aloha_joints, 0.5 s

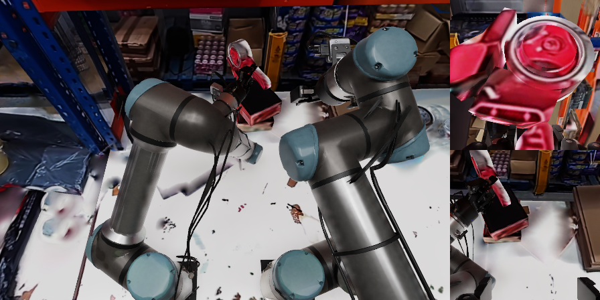R joints -71 -53 -111 -77 81 -165, 375 -238 428, 50 0 -86, 2 -100 1, 87. L joints 58 -45 105 -240 -92 90, 713 -120 229, 83 -56 1, -1 1 100, 39. Camera -103 -7 950, 54 0 -84, -2 -100 -1
[1.008, -0.786, 1.831, -4.197, -1.600, 1.572, 0.44, -1.247, -0.918, -1.946, -1.340, 1.417, -2.876, 1.00]

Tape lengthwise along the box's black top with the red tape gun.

[0.967, -0.817, 1.885, -4.196, -1.557, 1.548, 0.00, -1.247, -0.918, -1.946, -1.340, 1.417, -2.876, 1.00]
